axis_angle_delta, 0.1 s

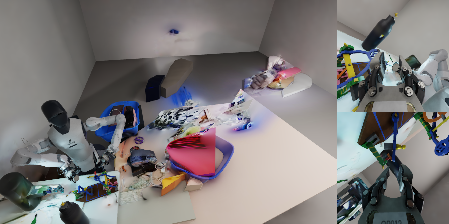R 400 -67 204, 84 25 -49, 14 75 64, 23. L 439 157 331, 64 -75 17, -57 -31 76, 35. Camera 1532 217 1658, -66 42 -62, 53 85 0

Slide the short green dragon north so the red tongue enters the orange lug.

right position: 0.7 0.4 0.3; rotation: -0.10 0.92 -0.38 1.2; gripper: 6.3
left position: 0.0 0.0 0.0; rotation: 0.86 0.40 -0.32 0.1; gripper: 3.6
